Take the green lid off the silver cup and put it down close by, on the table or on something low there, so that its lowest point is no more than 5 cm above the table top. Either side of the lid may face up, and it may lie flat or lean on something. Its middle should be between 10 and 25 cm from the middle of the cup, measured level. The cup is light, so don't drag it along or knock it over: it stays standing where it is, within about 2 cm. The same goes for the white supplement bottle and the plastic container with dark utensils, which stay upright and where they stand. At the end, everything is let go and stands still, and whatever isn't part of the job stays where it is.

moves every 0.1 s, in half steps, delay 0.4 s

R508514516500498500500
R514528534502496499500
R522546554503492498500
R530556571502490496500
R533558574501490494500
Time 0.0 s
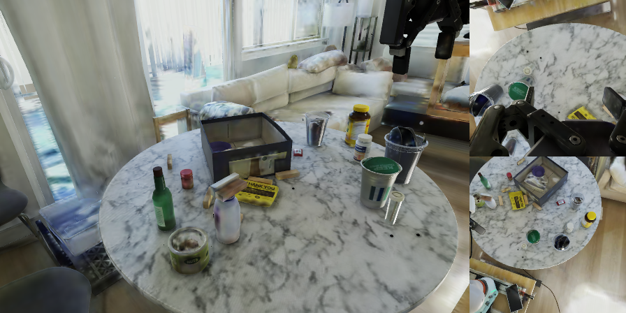C527 R569525359514599505410515459088e639467267

R533560579501490494500
R531562580501488494500
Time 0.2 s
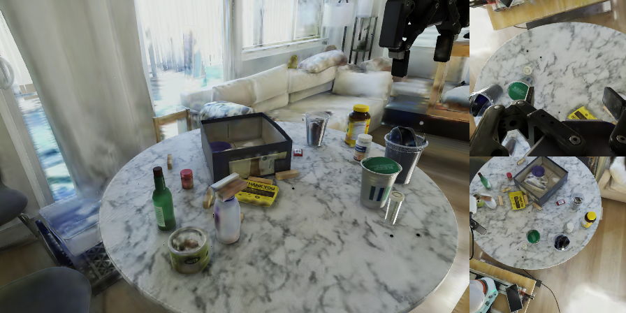C527 R570527361514599505410514459088e639467267

R531558575501488494500
R531560575501488494500
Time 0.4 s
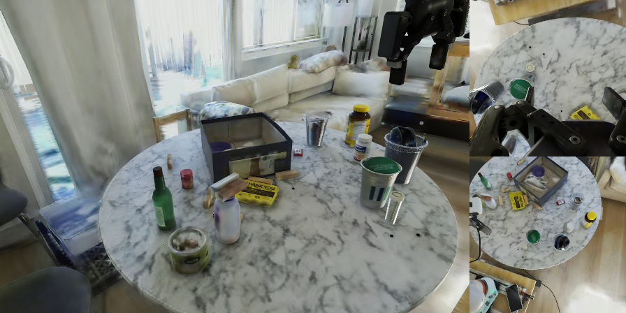C527 R571529364514599506411515457088e639466268

R532562577503488493500
R531560575504488495500
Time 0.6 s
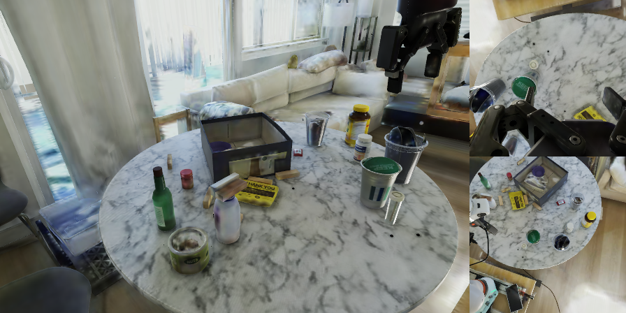C527 R574535370515599507412516455088e638465270

R531562575501488494500
R533564574501488494500
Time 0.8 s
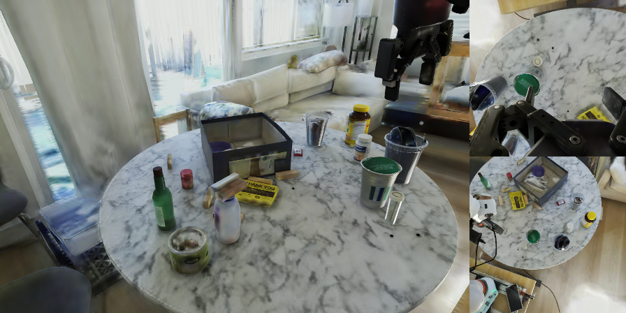C527 R576538374515599508413517454088e636464272

R531562572501488494500
R530564573501488494500
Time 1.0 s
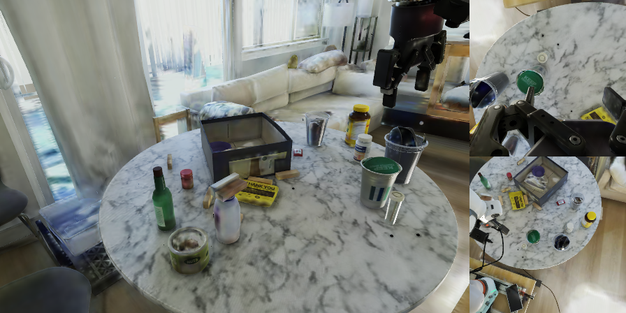C527 R578544380516598509414518452088e634462275

R531566575501488494500
R529564572501488494500
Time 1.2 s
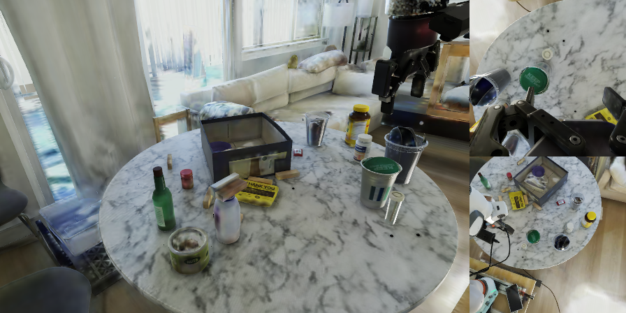C527 R580547384516598510415519450088e633461278

R531568572501488494500
R530570571501488494500
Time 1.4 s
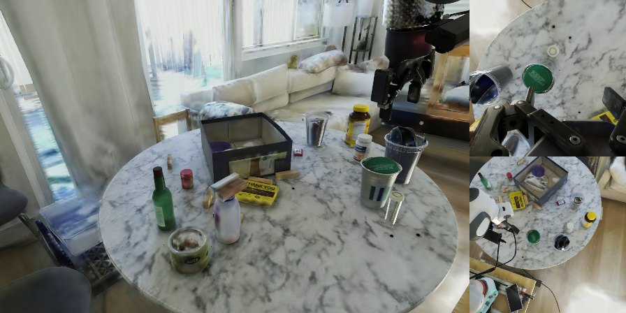C527 R582553390517598511417520448088e630459282

R528566567501488494500
R520550551502492496500
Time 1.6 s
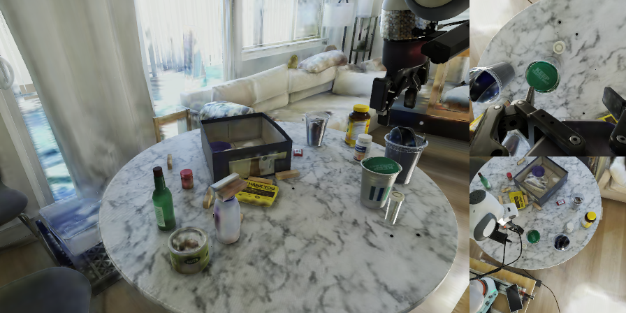C527 R584558394518598512418521446088e628458286

R517544546502492496500
R516536540502492496500
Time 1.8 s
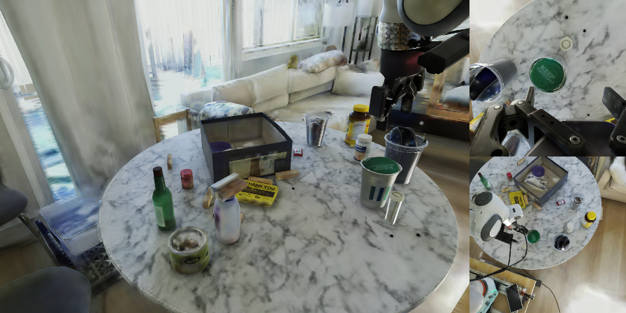C527 R586561398518598513419522445088e627457289

R515532538502492496500
R515528535502492496500
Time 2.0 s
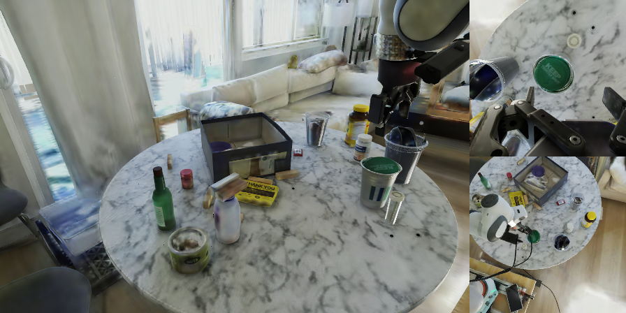C527 R588567403519597514421523443088e624456295

R514524534501494497500
R512520530501494497500
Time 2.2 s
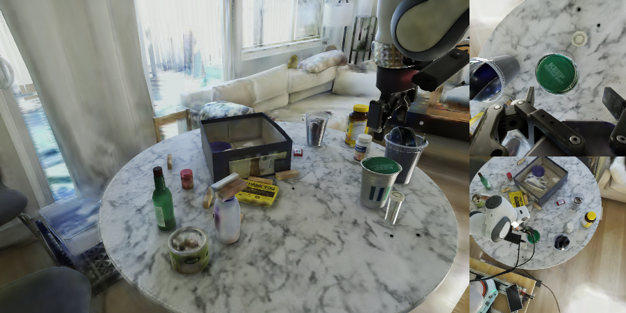C527 R589570405519597514422524442088e622455298

R512518530501494497500
R512516530501494497500
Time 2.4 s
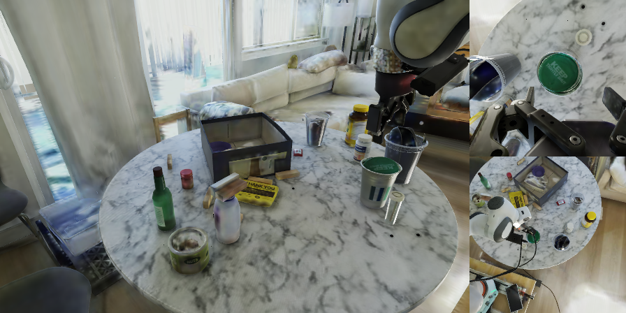C527 R589572406519597515422524442088e621455300

R510516531502494496500
R510512531502494496500
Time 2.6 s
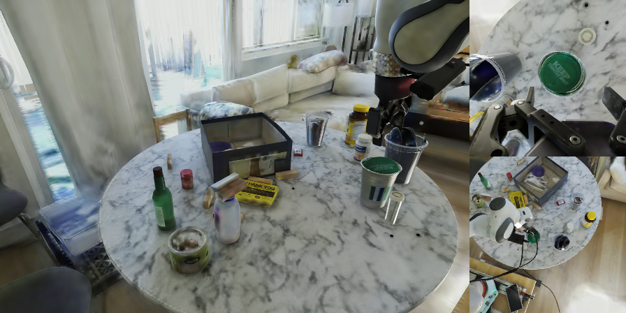C527 R590575408519597515423524441088e620455302

R508508528
R508504524
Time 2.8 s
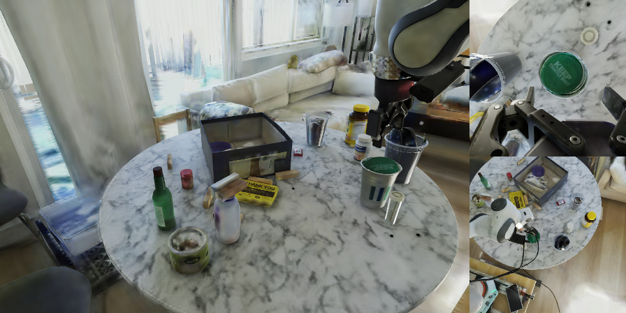C527 R591576408519597515423524441088e620455303

R507500522
R506500520
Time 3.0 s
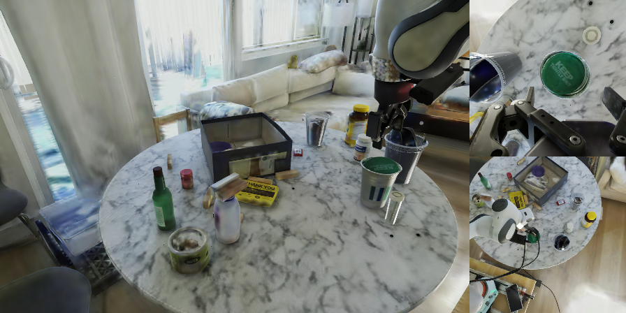C527 R591577409519597515424525440088e620455304

R506498520
R506498520
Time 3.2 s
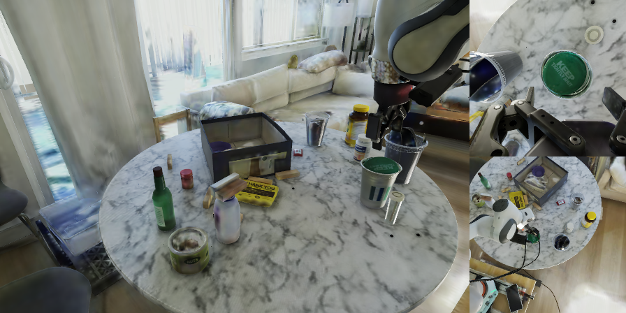C527 R591578410520597516424525440088e619455305

R506500517
R503502512
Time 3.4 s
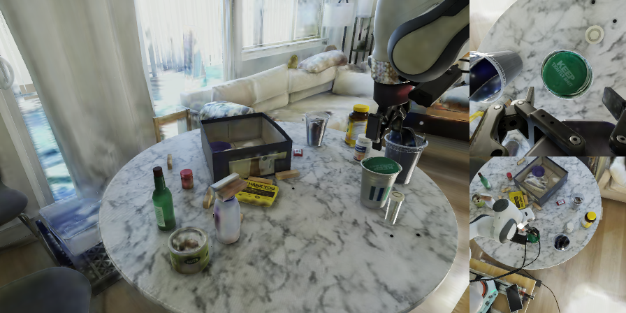C527 R591578410520597516424525440088e619455306

R502502506
hold
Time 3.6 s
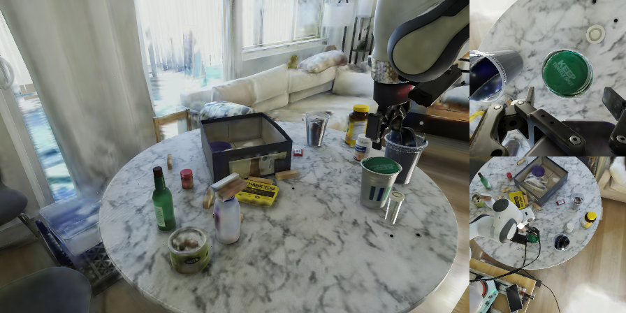C527 R592578411520597516425526439088e619455306

hold
hold
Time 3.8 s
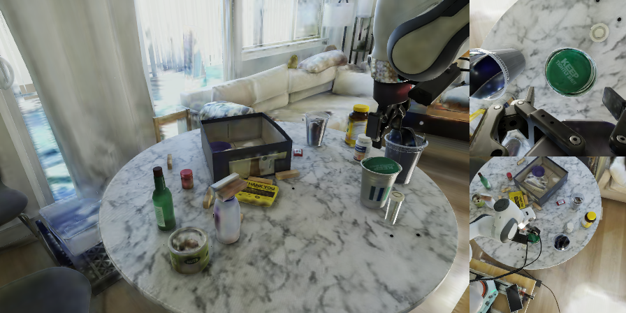C527 R592578412520597517425526439088e619455307

hold
hold
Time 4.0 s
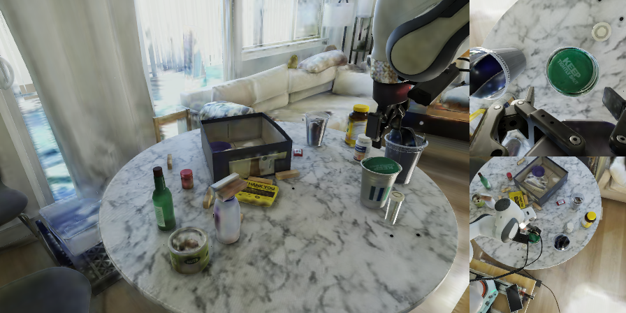C527 R592578413520596517425526439088e618455308

hold
hold
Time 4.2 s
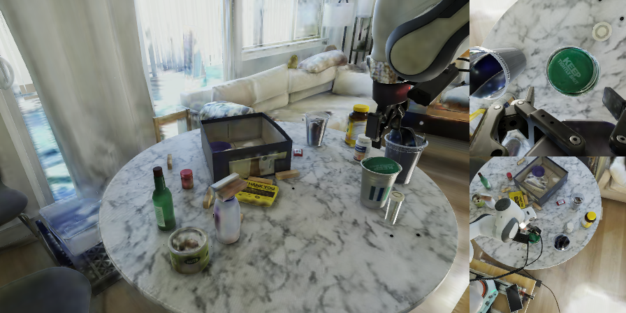C527 R592578413521596517426526439088e618455308

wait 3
R506522501
R511544507
R519574512498502501492
R525596513498504501492
R520582509498504501494
R513572506
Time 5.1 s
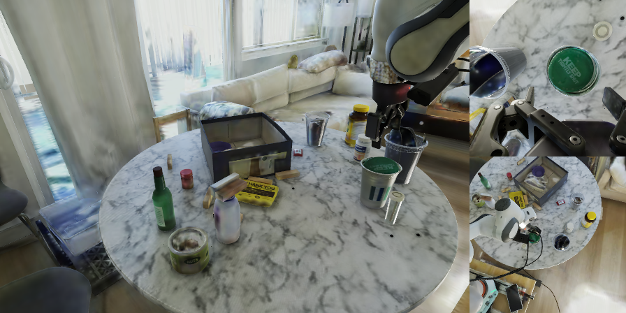C527 R592578413520596517426527438088e618455308

R508562505
R504552502
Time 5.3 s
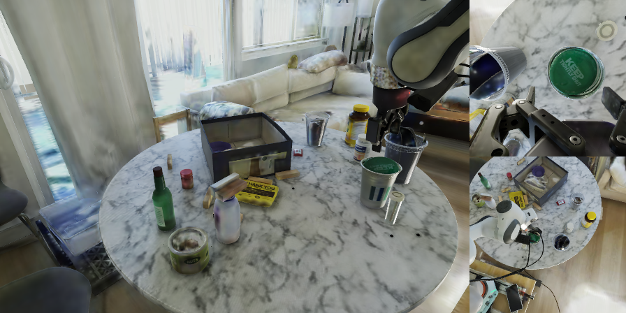C527 R593582414520596517426526438083e617456311

R503550501
R503546501
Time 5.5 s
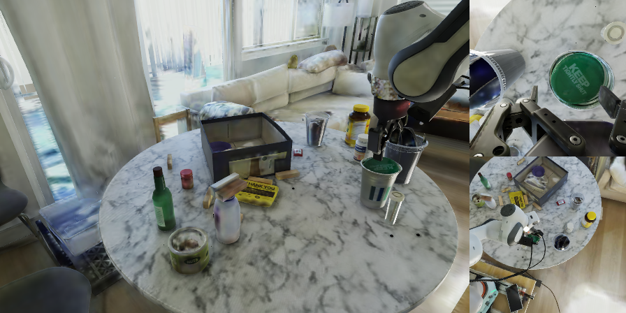C527 R595587415520597517426526438080e616456315

R504544500
R504540500
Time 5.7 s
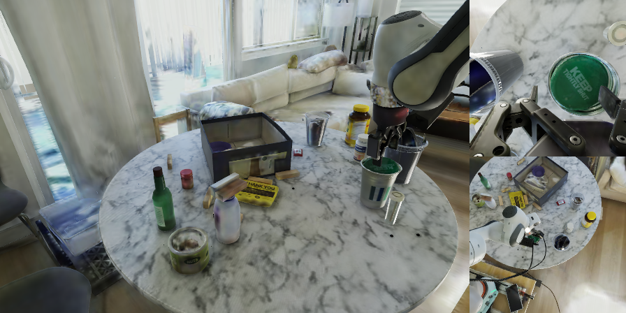C527 R596592415520597517426526438080e615457318

R504534500
R503524501500506500488
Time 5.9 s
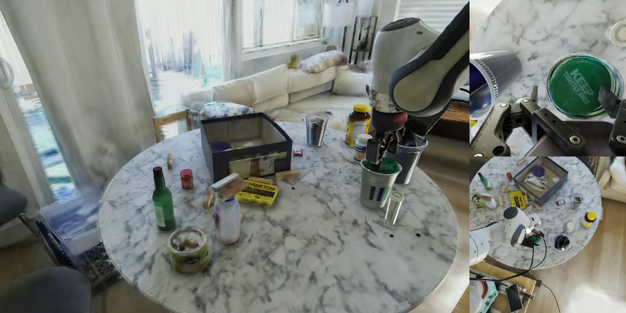C527 R596595416520597517426526438080e613457321

R503516501500506500488
R505508504500504500481
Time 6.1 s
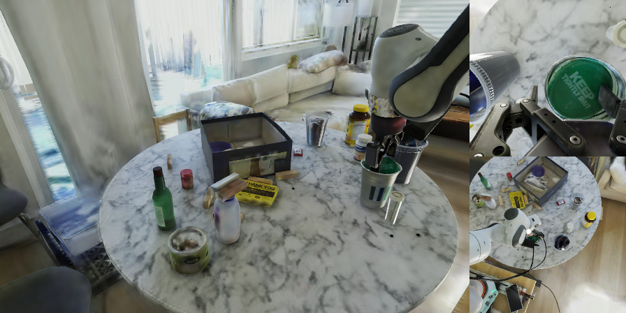C527 R596597416520597517426526438080e613458323

R510502508500504500490
R511498510500504500482
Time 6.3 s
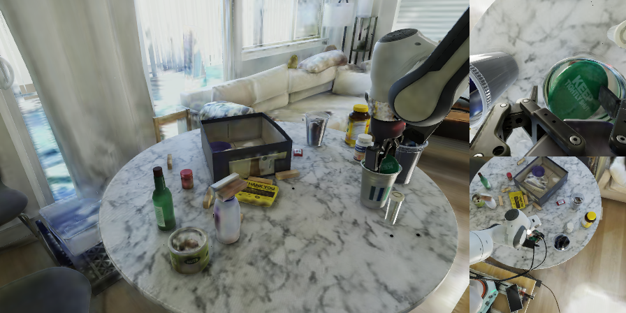C527 R596600416520597517426526438080e612458325

R514496510500504500491
R511492510500502500484
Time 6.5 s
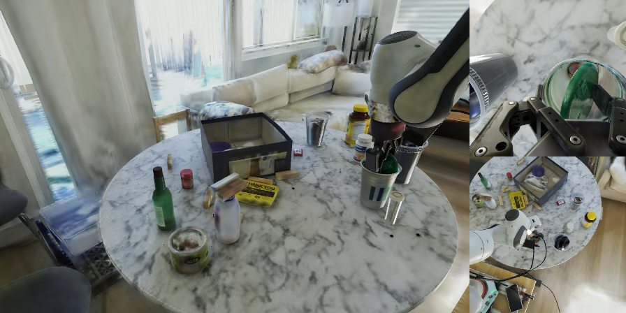C527 R596601415520597516426526438067e612459326

R511490507500502500491
R509490504499502498493
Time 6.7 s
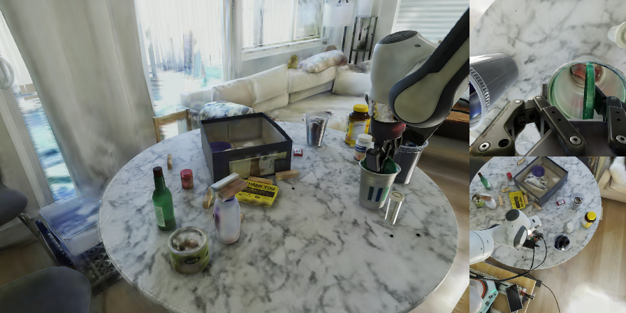C527 R596600416520597516426526438058e612459326

R509492499497502499494
R507496496497502499510
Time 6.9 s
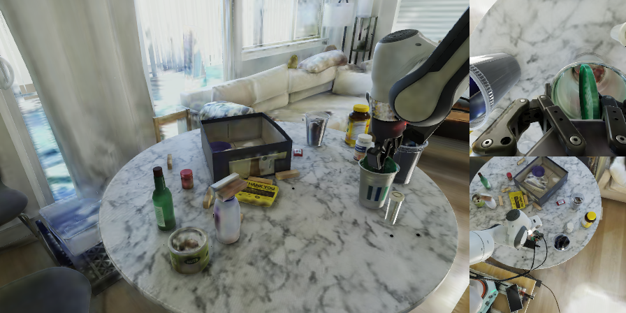C527 R597600417520597517425526439049e612459326

R506500494497502499511
R505488490494502502511
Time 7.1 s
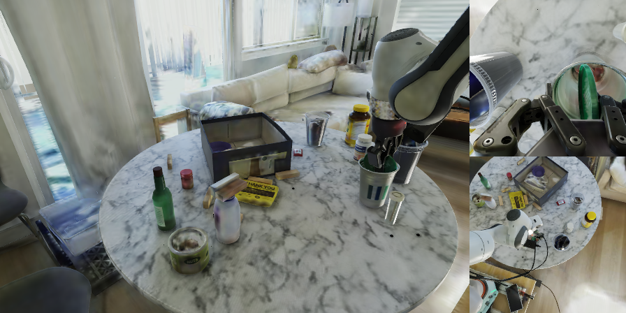C527 R598599418520596517426526439047e612459326

R502474489492502505500
R500460488489498509500
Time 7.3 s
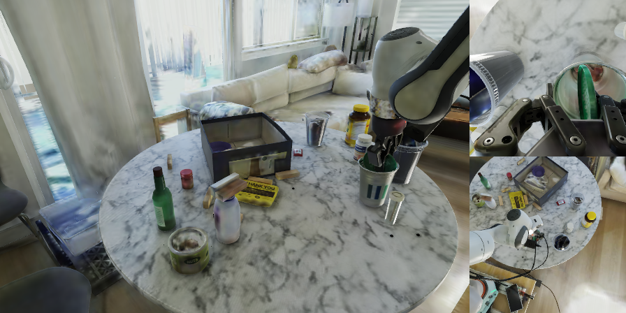C527 R598599418520596518426526439045e612459326

R496448486489492509500
R493454481490488506490
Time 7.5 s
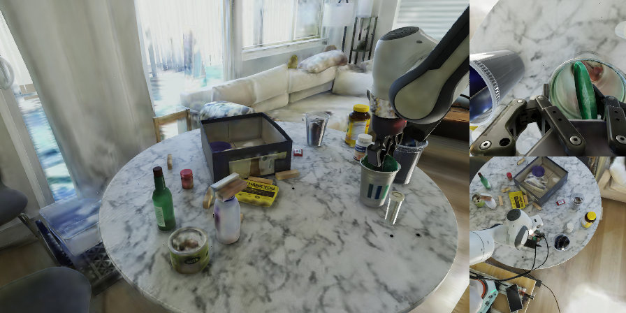C527 R598599418520596518426527439054e613459326

R488464474490486504490
R486478471490486504492
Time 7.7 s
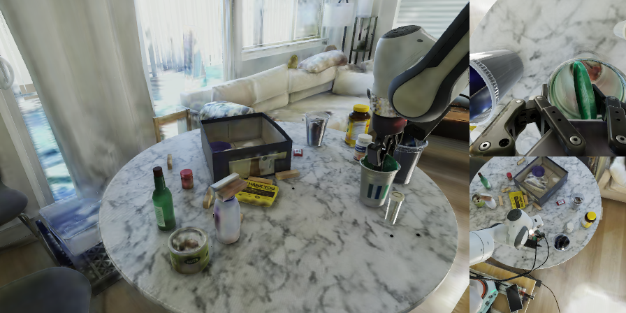C527 R597598418518597517426524438056e613458325

R484488467490490504500
R482496464490490504492
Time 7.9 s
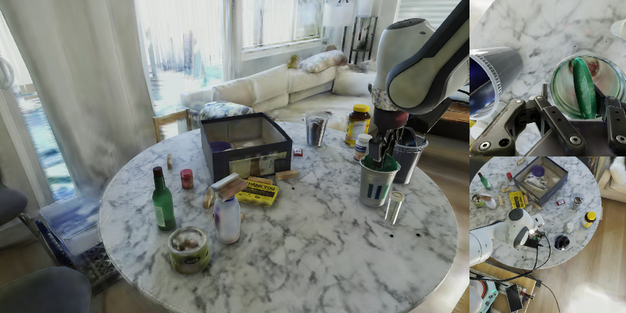C527 R597595419515598516427522435055e614458323

R481500462490488504492
R480502461490486504492
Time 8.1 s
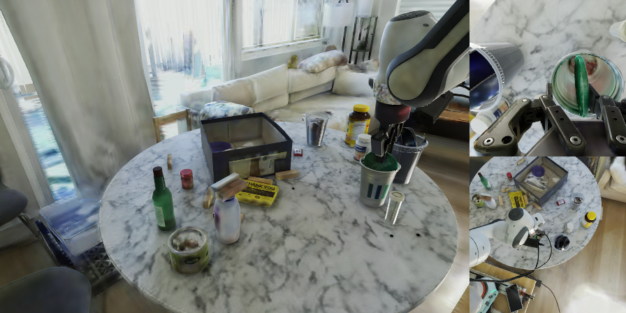C527 R597592419514598516429521433046e614457321

R485500465492490503500
R487498468494494502500
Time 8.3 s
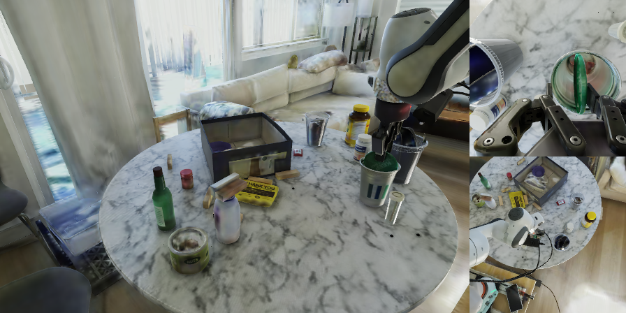C527 R596591419513598515432520430046e615457320

R490496473494498502500
R491496475
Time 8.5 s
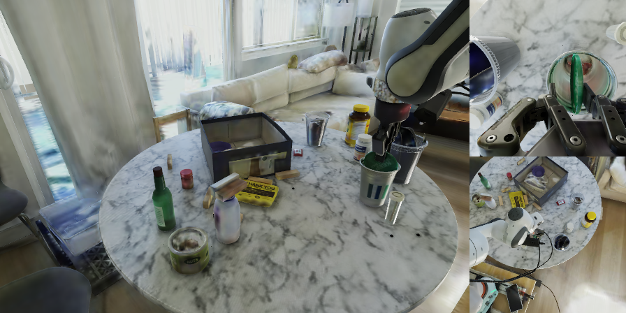C527 R595591418512598515433519428038e615457320

R494496475
R494496475
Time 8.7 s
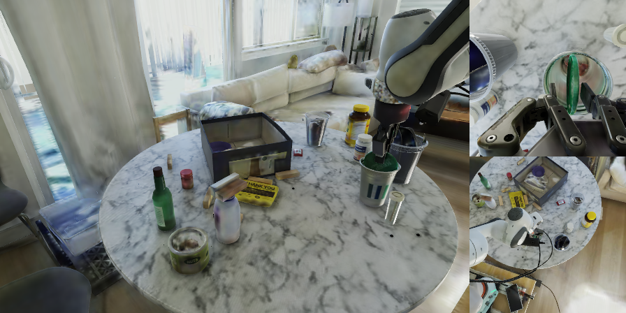C527 R594592417511598514436518425038e615457319

R493496478
R495496484
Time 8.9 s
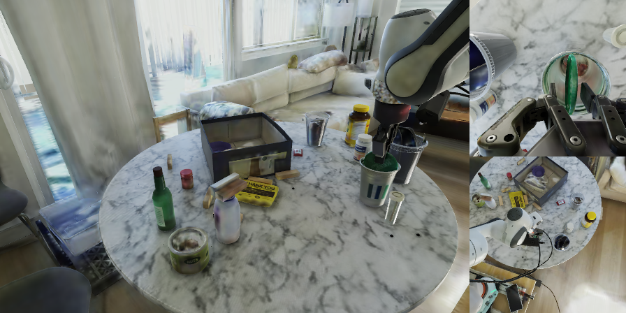C527 R594592416511598514437518424038e615457319

R499496491
hold
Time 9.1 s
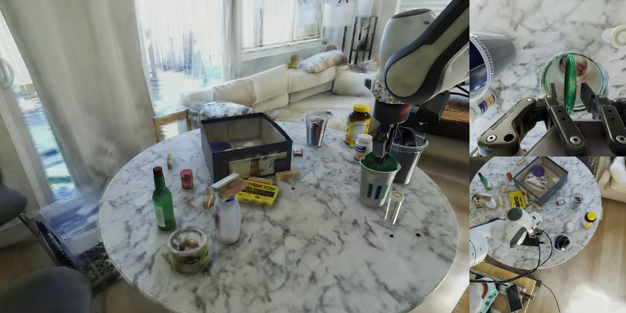C527 R594592416511598514437518424038e615457319

hold
hold
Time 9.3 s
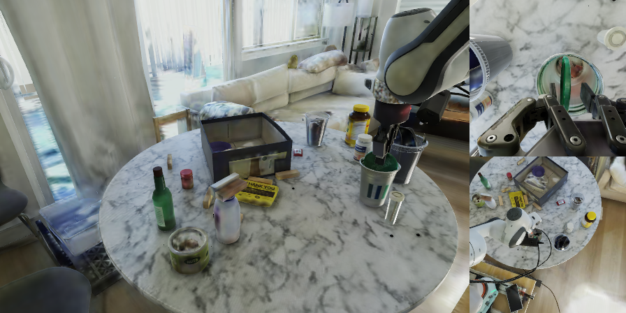C527 R593592414511599512437516424038e615457318

R502502503
R502502503
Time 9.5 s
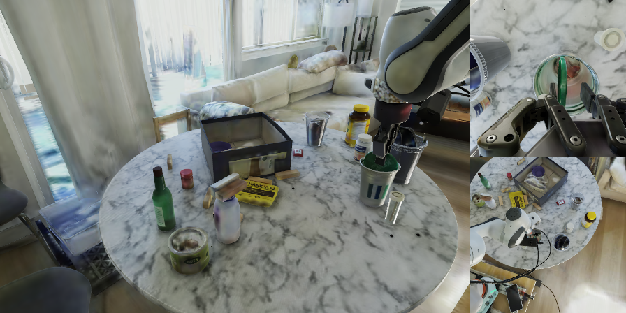C527 R593591413510599512437516424038e615456317

R502502503
R502502503
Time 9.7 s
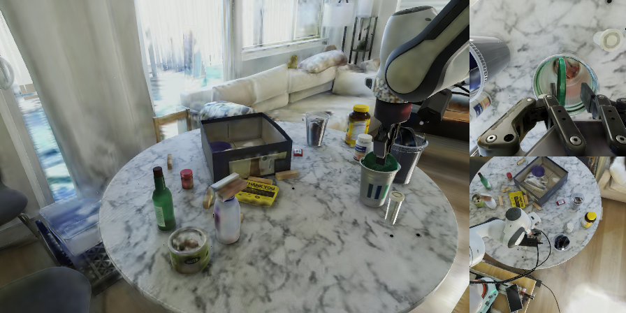C527 R593591413510599512437516424038e615456317

R502502503
R502502503
R502502503
R504502510496496505494
R504502514491492508494
R505502516493494507484
R503500517495496503488
R500502514497498499491
R496504512
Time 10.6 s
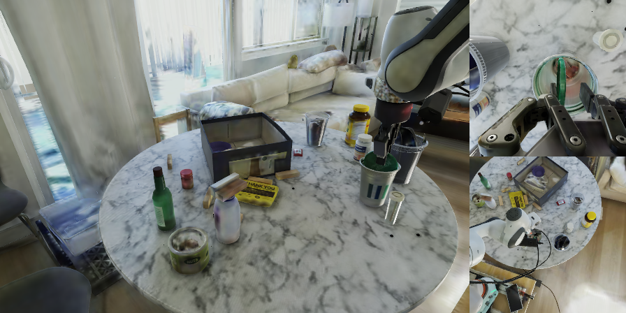C527 R593591413509599511437514423034e616456317

R496504512
R495504510
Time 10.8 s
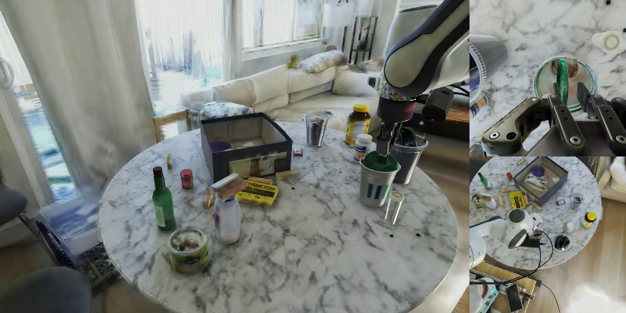C527 R594591413507599509438511422029e616456317

R496504509
R497502507
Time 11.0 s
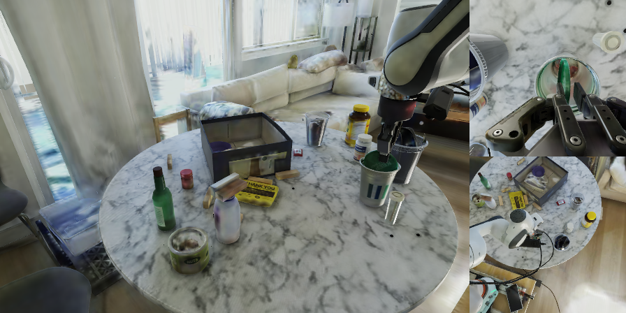C527 R594591414506599509439511422020e616456317

R497502502
hold
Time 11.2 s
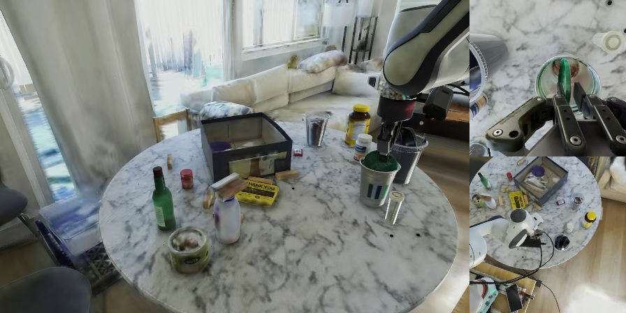C527 R594591414506599509439511422020e616457318

R497498499500500500480
R499498498500500500480
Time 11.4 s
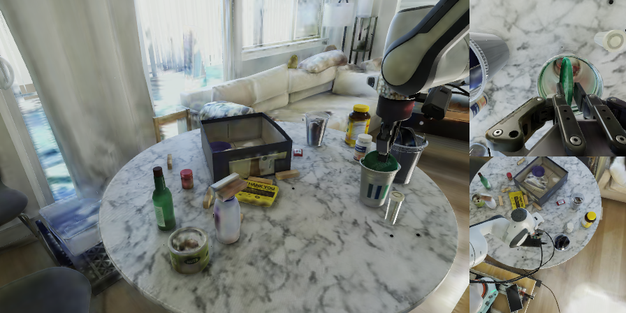C527 R594591415507599508439511422020e615457318

R500498500500500500483
R502498499500500500492
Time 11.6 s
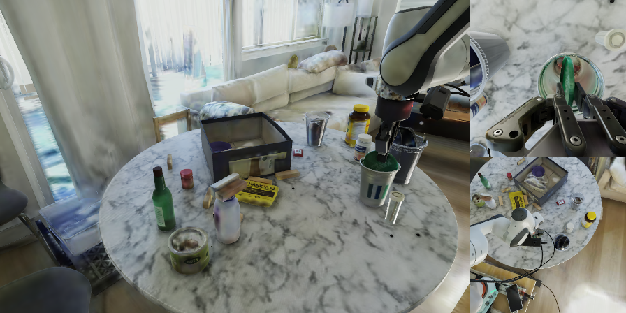C527 R594591415507599508439510421020e615457319

R502498499501500502492
R502498499501500502492
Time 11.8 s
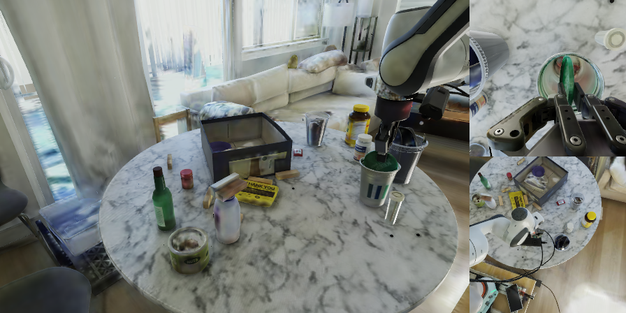C527 R594591415507599508439510421013e615457319

hold
hold
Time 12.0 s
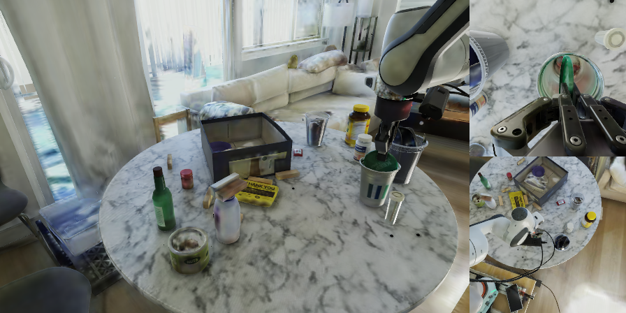C527 R593591415507599508439510421008e615457319

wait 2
R502484499
R499468498
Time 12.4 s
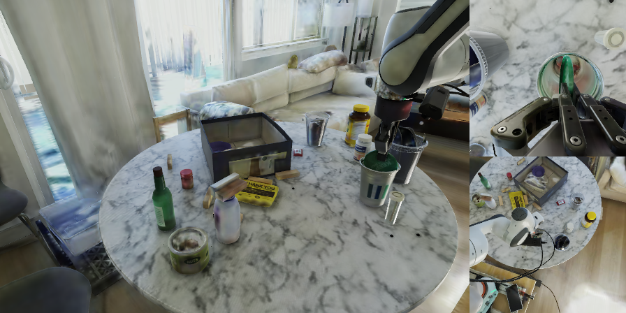C527 R593591415507599508439510421008e615457319

R499470498
R500474496
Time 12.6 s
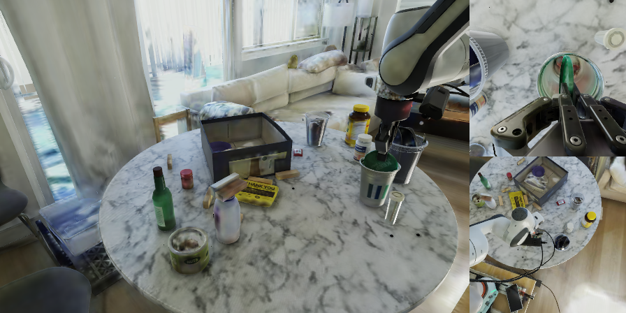C527 R594591415507599508439510421008e615457319

R501484494
R501492494
